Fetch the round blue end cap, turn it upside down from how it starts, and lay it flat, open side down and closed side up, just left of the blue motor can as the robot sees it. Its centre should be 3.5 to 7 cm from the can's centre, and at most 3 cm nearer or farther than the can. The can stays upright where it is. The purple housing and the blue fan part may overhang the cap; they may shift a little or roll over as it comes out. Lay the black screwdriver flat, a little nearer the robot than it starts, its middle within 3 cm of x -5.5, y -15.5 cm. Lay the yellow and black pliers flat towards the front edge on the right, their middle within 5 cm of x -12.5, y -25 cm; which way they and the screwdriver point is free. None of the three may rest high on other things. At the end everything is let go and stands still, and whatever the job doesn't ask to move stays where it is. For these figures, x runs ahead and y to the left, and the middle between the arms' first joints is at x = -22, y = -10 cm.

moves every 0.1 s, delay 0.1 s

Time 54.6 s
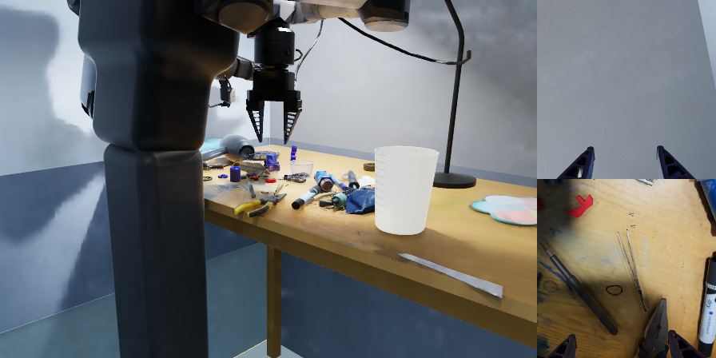C514 R503540509501600500591500459059e554465474 L495500620558514580425472560042e404528538

hold
hold
hold
hold
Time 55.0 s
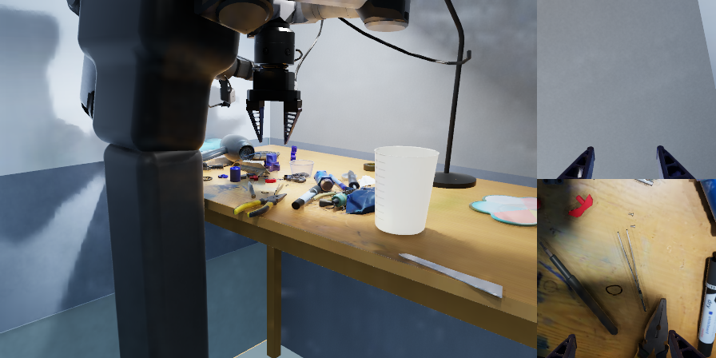C514 R503540509501600500591500459059e554465474 L495500620558514580425472560042e404528538

hold
hold
hold
hold
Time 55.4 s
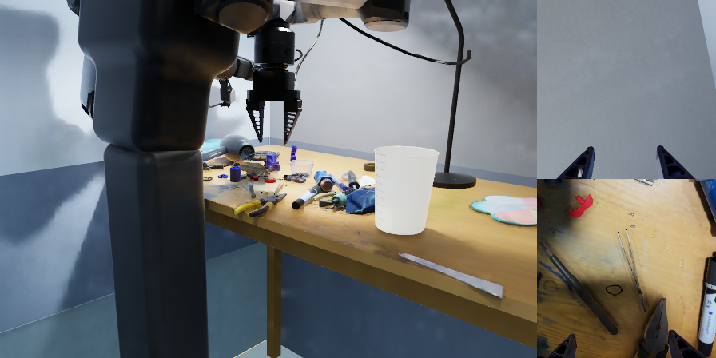C514 R503540509501600500591500459059e554465474 L495500620558514580425472560042e404528538

done
